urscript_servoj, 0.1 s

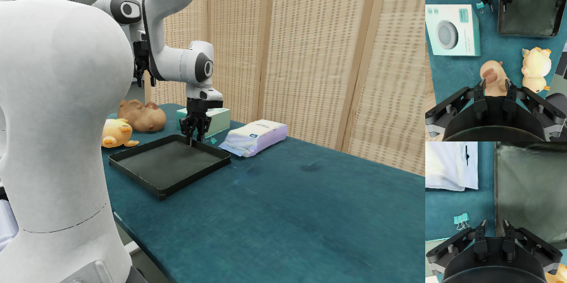R joints 22 31 8 -118 -1 141 74, 480 38 28, -14 -1 -99, -99 -2 14, 40. L joints 9 -6 -2 -140 0 135 47, 467 307 203, 0 0 -100, -100 -8 0, 48. Camera -55 -596 364, 65 66 -38, 71 -70 0
servoj([0.3773, 0.5391, 0.1429, -2.0550, -0.0147, 2.4654, 1.2841]) # right
rq_move(134) # right
servoj([0.1599, -0.1005, -0.0372, -2.4489, -0.0078, 2.3493, 0.8289]) # left
rq_move(110) # left

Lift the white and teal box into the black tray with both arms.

servoj([0.3629, 0.4595, 0.1566, -2.0708, 0.0056, 2.4078, 1.2699]) # right
rq_move(135) # right
servoj([0.1565, -0.0058, -0.0348, -2.3352, -0.0592, 2.3244, 0.8630]) # left
rq_move(95) # left
